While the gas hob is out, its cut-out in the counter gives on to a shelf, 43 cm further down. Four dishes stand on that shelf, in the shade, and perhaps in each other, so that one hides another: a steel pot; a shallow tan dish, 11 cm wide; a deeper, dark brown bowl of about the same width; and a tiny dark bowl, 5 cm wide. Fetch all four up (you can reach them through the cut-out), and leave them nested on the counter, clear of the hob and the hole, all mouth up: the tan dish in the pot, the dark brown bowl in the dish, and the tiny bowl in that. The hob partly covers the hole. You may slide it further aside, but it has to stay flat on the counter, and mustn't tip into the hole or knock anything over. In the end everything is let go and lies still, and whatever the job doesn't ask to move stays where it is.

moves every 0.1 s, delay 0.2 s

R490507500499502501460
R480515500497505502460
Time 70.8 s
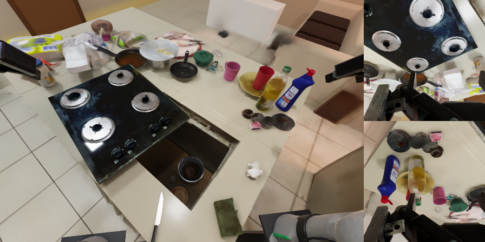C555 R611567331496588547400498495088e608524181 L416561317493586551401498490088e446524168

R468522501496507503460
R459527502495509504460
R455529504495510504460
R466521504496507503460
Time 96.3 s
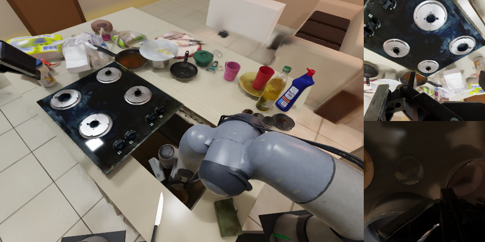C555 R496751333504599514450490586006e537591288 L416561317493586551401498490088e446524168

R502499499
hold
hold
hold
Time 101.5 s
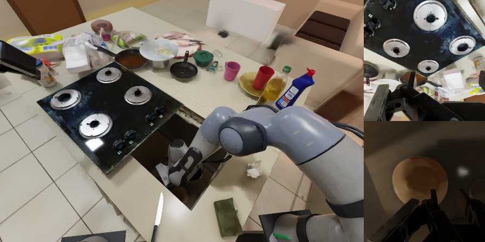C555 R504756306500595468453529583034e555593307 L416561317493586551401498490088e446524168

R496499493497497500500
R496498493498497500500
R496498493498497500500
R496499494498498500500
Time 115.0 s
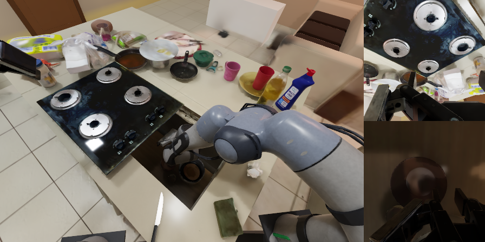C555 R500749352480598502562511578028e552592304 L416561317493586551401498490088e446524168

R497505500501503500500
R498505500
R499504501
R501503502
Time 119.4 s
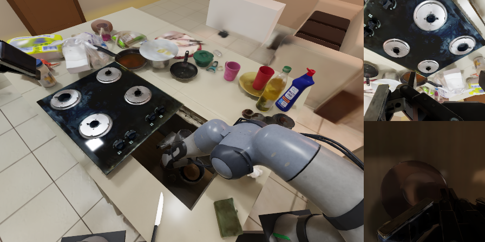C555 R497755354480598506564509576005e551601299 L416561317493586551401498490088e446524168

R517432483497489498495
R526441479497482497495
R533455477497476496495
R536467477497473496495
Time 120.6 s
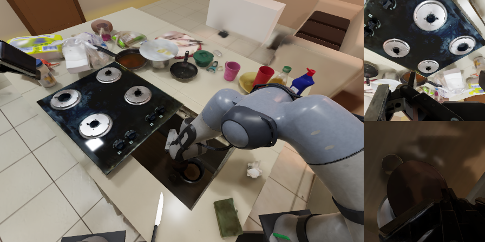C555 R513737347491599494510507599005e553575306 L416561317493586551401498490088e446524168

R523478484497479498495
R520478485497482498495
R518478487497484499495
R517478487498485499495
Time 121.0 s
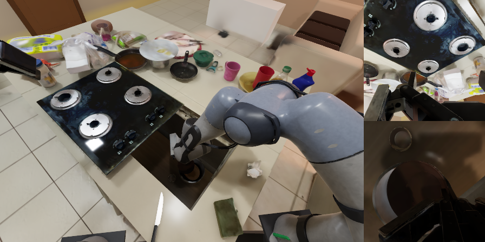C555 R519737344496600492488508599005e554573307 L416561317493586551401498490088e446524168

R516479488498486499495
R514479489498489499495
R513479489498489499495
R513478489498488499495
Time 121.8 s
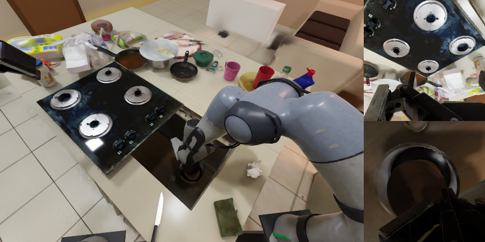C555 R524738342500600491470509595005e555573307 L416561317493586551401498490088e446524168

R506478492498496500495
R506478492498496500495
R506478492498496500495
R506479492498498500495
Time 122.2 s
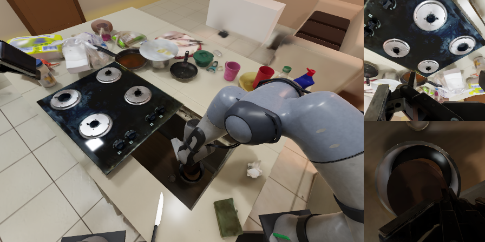C555 R524737342500600491469509595005e555571307 L416561317493586551401498490088e446524168

R506482492
R506488492
R504494493
R502500495
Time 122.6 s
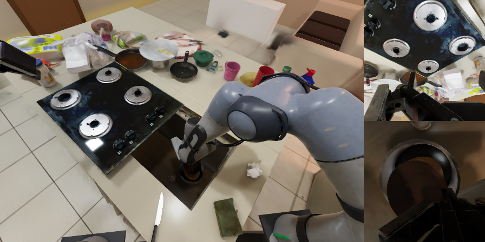C555 R525732341501599490466510594005e555567307 L416561317493586551401498490088e446524168

R499504497
R497505499
R496504501
R496504502
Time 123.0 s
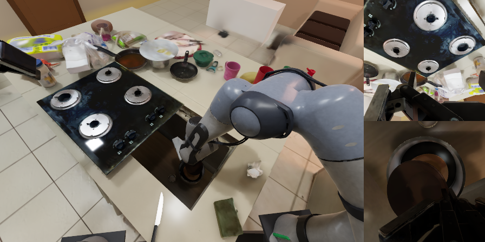C555 R526731339501599489467511594005e556565307 L416561317493586551401498490088e446524168

R497504503
R497504503
R498504503
R498504503
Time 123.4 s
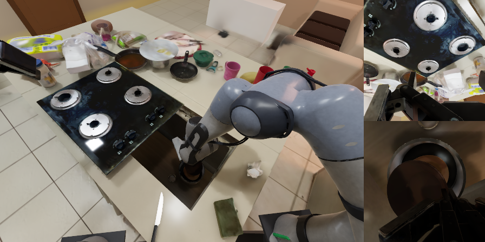C555 R526731339501599489467511594005e556565307 L416561317493586551401498490088e446524168

R498504503
R498504502
R498504502
R499503501
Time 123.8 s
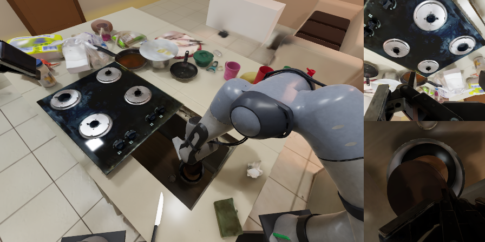C555 R526731340500599489467511594005e556566307 L416561317493586551401498490088e446524168

hold
hold
hold
hold
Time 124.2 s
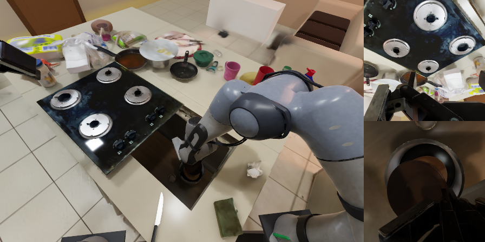C555 R525732340500599489467511594005e556567307 L416561317493586551401498490088e446524168

hold
R500501498500495500495
R499504495499492500495
R498509492499485499495
R498513489499480498495
R498517488499476498495
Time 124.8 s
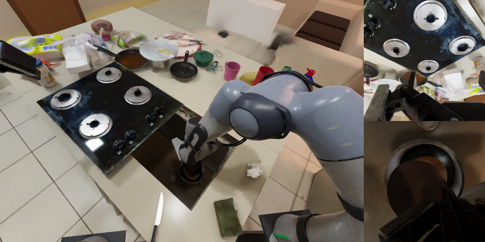C555 R525733339500599489463511592005e555567307 L416561317493586551401498490088e446524168

R498519487499474497495
R498520488499473496495
R498521489499473496495
R500526493499473496495
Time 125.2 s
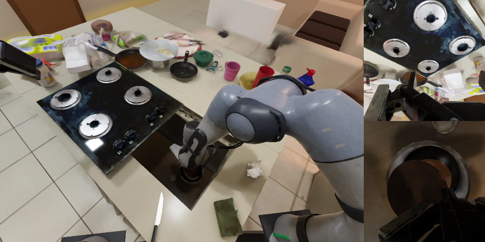C555 R524737335502599488443511582005e554571307 L416561317493586551401498490088e446524168

R502531497499473496495
R504535501500475496495
R505537504500478496495
R503533506501484496495
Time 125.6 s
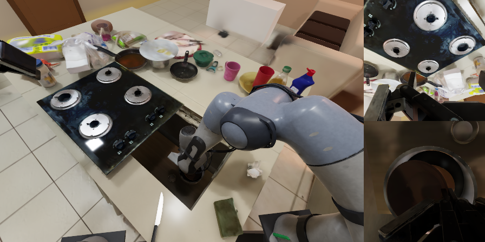C555 R522745332506599487422513562005e552578306 L416561317493586551401498490088e446524168

R500528507501489496495
R498522508502493496495
R497518509502495496495
R499512508502495496495
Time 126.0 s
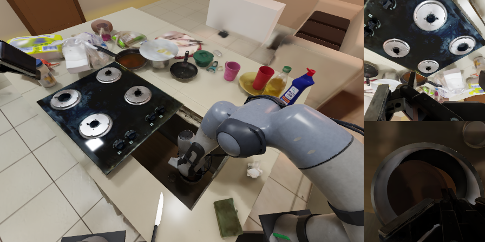C555 R521753332508599487416513553005e552586305 L416561317493586551401498490088e446524168

R502507506501496496495
R503505505502496496495
R505505504502497497495
R505505504502497497514
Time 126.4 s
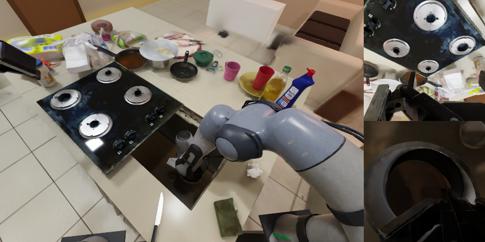C555 R520755333509599487416514552005e552590304 L416561317493586551401498490088e446524168

R505505504502497497514
R505505504502498497514
R504504502501499497505
R502501500
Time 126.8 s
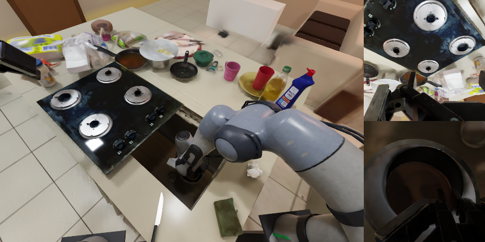C555 R521756334510599488414514549019e552591304 L416561317493586551401498490088e446524168

hold
R500497499
R500497499
R501497499
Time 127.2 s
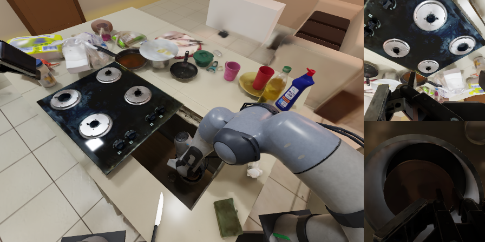C555 R521757334512599489415516549019e551592303 L416561317493586551401498490088e446524168

R501497499
R501497499
R499487500
R498477501
R494464498500504501500
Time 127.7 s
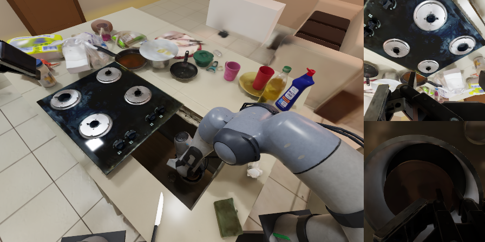C555 R521757334512599489415516550019e551591304 L416561317493586551401498490088e446524168

R492453494499507501500
R487459486499514503500
R482468480498519504500
R478480476498523505500
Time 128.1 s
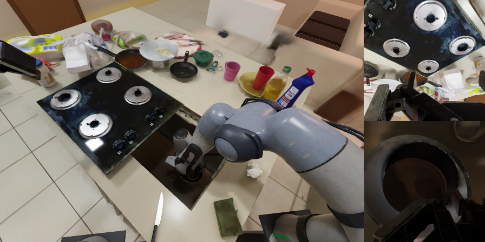C555 R518751336511599490417515554019e551587304 L416561317493586551401498490088e446524168

R476490476498525506500
R474496479498525506500
R473498481498526506500
R470500485498526505500
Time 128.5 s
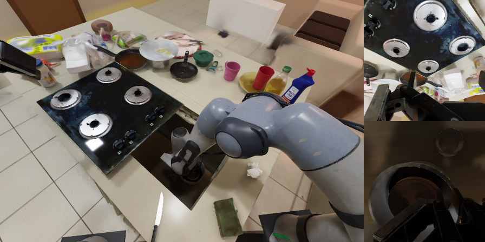C555 R512746331505599487430513570019e550581304 L416561317493586551401498490088e446524168

R468502487497526504500
R470509490497523504500
R472515494498520503500
R477520496498516503500e493526491
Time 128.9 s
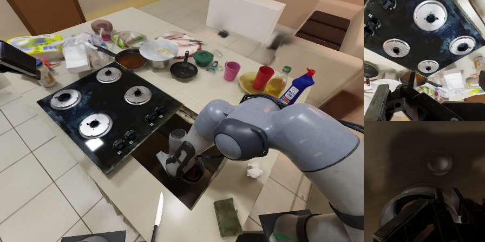C555 R503745326499599484451513586019e548582302 L416561317493586551401498490088e446524168

R482521497498513503500
R486520498499509502500
R490518500499506502500
R493516501499504502500
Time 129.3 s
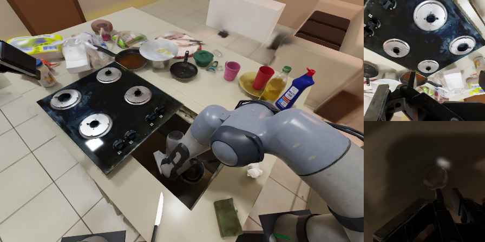C555 R498749325495598483462514592019e547586300 L416561317493586551401498490088e446524168

R494515502499504502500
R494515502499503502500
R494514502499503502500
R494512502500503502500
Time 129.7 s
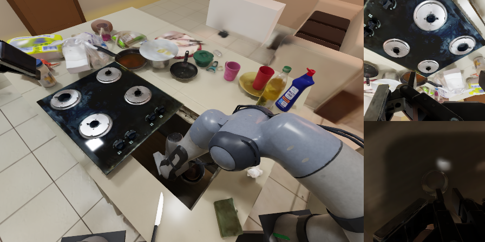C555 R497752325495598483464514592019e546590299 L416561317493586551401498490088e446524168

R495509501500503502500
R495506501500503502500
R495505501500503502500
R495504501500503502500
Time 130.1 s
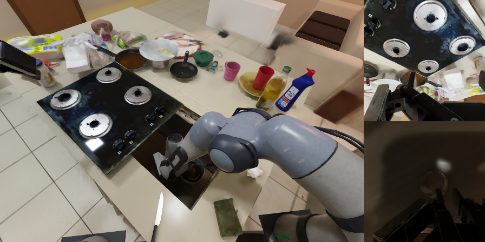C555 R497754325495598483464514592019e547592299 L416561317493586551401498490088e446524168

R495504501
R496504500
R497503500
R498502501
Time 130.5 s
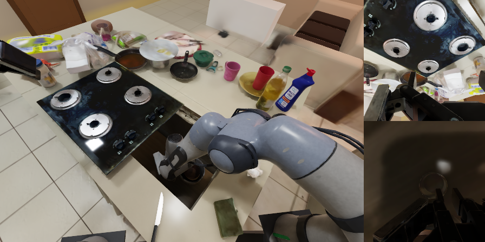C555 R497754325494598483467514593019e546593299 L416561317493586551401498490088e446524168

R499501501
hold
hold
hold
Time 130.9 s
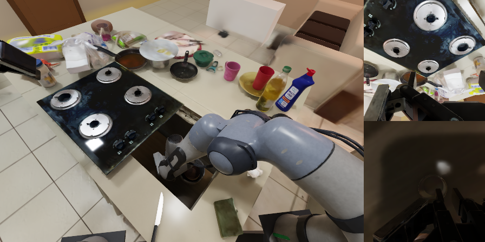C555 R496755325493598483467514593019e546594298 L416561317493586551401498490088e446524168

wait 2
R501507500
R501516500
R501523500
R500529500
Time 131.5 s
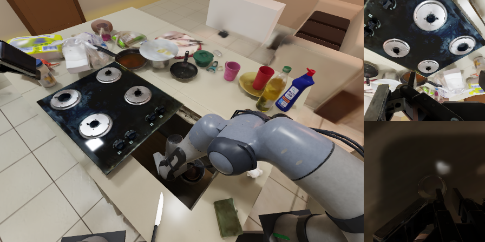C555 R496756325493598483466514593019e546595298 L416561317493586551401498490088e446524168

R500528500
R499525499
R498521499
R497517498
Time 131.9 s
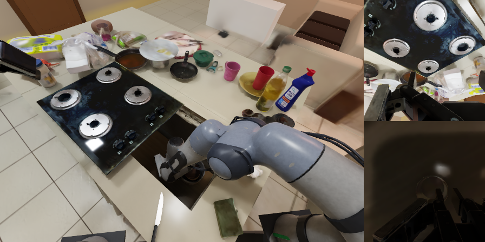C555 R497764325492598484467513593019e548602297 L416561317493586551401498490088e446524168

R497511499
R497506499
R498502499
R498500499
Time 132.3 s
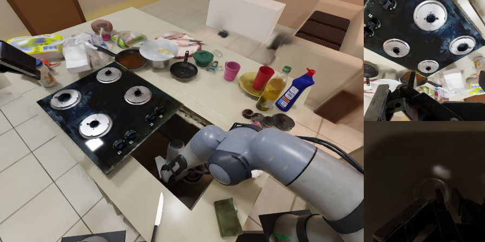C555 R497768325492598484467512594019e549607295 L416561317493586551401498490088e446524168

R499500499498499499480
R499500499499499499480
R500501500499499499481
R501501499500499499493
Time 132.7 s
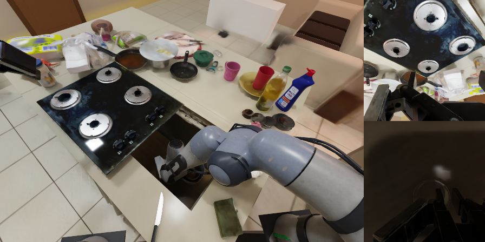C555 R496768325492598483467514593007e549608295 L416561317493586551401498490088e446524168

R501502500500499499494
R501501500501499499494
R502501501
R502501501
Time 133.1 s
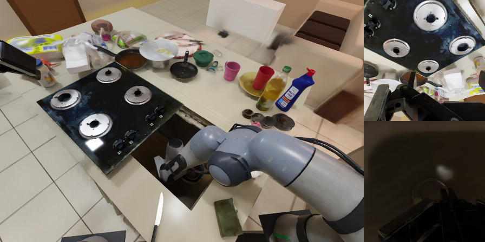C555 R496768324493598482466514593006e549608295 L416561317493586551401498490088e446524168

R502501501
R502501501
R502490501
R502478501
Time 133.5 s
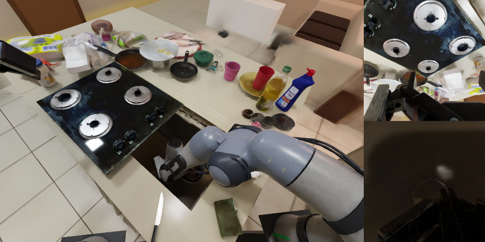C555 R496768324493598482466514593006e548607295 L416561317493586551401498490088e446524168

R502457501
R503436500
R516423501500497498494
R530417502500494497494
R532433499499495497494
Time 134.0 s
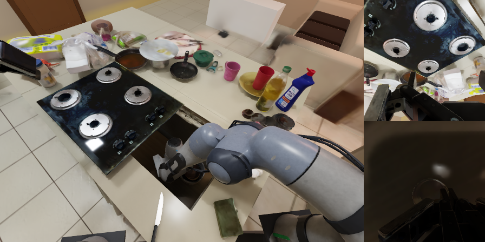C555 R494760326492599485465512593006e547599297 L416561317493586551401498490088e446524168

R543452499499492496494e503437512
R550468500500489496494e505454509
R556479502501486495494
R542484500501490497494
